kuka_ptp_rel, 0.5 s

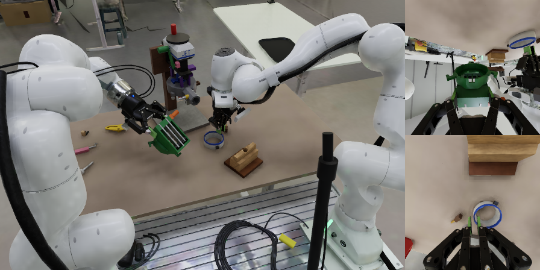R joints 143 -32 -105 -121 -38 123 -149, 466 -98 51, 0 0 -100, -50 87 0, 17. L joints 1 11 -11 -114 -44 76 -41, 370 148 186, -70 -60 -39, 65 -76 -1, 73. Camera -397 231 834, 72 -21 -66, -28 -96 0

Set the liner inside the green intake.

R: PTP_REL {A1 0.36, A2 -2.65, A3 -0.35, A4 -0.14, A5 -3.18, A6 -0.05, A7 1.92}
R: GRIP(17.5)
L: GRIP(32.9)
